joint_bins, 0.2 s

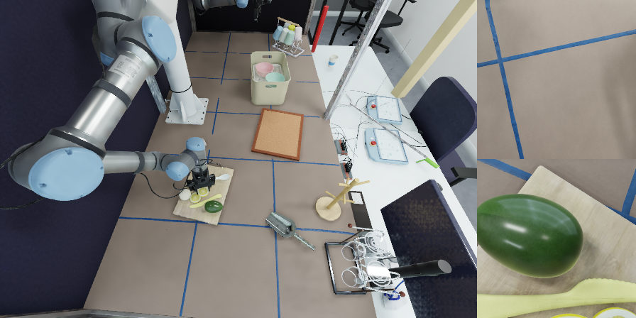R joints 27 -126 117 -53 102 134, 214 -657 71, 0 -24 -97, -92 -37 9, 59. L joints -86 -90 -114 -71 -136 6, 467 690 317, 0 0 -100, -21 -98 0, 87. Camera 425 -1094 1037, -3 56 -83, 100 6 0

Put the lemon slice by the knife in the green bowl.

119 123 136 122 115 138 131 128 128 128 128 128 128 255
